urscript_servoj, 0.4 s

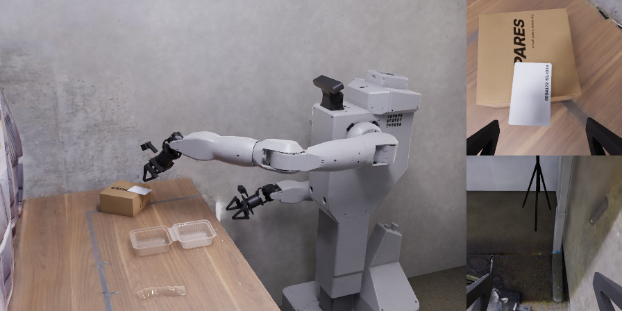R joints 31 -4 -4 126 -5 -26 1, 448 -254 -146, 94 0 -35, 0 -100 0, 89. L joints 95 13 -94 -56 94 50 2, 840 -111 153, 47 -44 -76, -69 -73 0, 76. Torso joints -450. Base. Camera 1132 1747 915, -31 -89 -34, -94 33 0
servoj([0.5332, -0.0685, -0.0635, 2.1993, -0.0858, -0.4599, 0.0127]) # right
rq_move(2) # right
servoj([1.6650, 0.2347, -1.6407, -0.9750, 1.6356, 0.8790, 0.0349]) # left
rq_move(39) # left
set_torso([-0.450])
set_base([0.000, 0.000, 0.0000])

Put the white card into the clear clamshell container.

rq_move(3) # right
rq_move(38) # left
set_base([0.004, 0.000, 0.0000])
